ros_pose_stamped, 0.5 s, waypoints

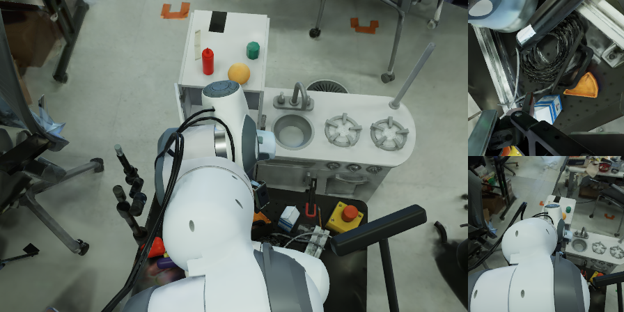R 210 50 89, -26 -20 -95, 53 79 -31, 88. Camera -190 7 1106, 45 8 -89, 17 -98 0
pose: {position: {x: 0.2102, y: 0.0496, z: 0.0886}, orientation: {x: -0.294, y: -0.941, z: 0.136, w: 0.094}}
gripper: {position: 0.0878}

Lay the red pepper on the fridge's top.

pose: {position: {x: 0.0248, y: 0.1888, z: 0.0816}, orientation: {x: -0.419, y: -0.892, z: 0.168, w: -0.021}}
